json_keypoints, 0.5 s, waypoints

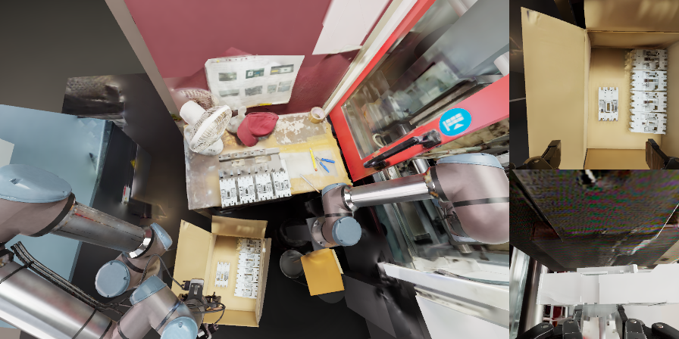R 141 -1213 323, 32 -94 -9, 0 -9 100, 37. L -131 170 122, 0 0 -100, -25 -97 0, 88. Camera 76 -3 974, 31 -14 -94, -17 -98 8
{"right": {"points": [102.6, -1099.9, 333.0, 141.3, -1210.5, 294.3, 141.4, -1215.6, 351.0]}, "left": {"points": [-131.1, 169.9, 242.3, -144.3, 117.6, 122.3, -117.4, 221.8, 122.2]}}

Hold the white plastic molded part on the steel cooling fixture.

{"right": {"points": [101.9, -1083.4, 324.3, 140.1, -1196.7, 309.2, 140.1, -1197.5, 329.2]}, "left": {"points": [-131.4, 169.8, 242.4, -144.6, 117.6, 122.5, -117.6, 221.7, 122.4]}}
